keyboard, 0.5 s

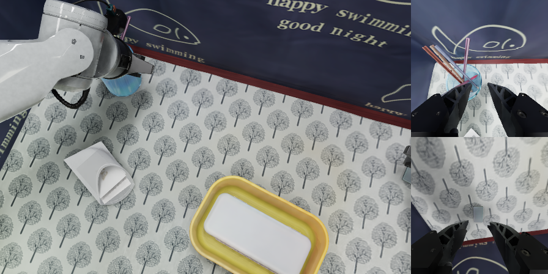R 435 702 153, 10 98 18, -86 0 50, 46. L -162 632 352, 7 91 41, 96 5 -28, 32. Camera 757, -1 95 30, 100 1 0

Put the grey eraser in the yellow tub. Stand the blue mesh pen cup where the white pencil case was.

R> d1 f41 e2 x34 L> d3 f33 w8
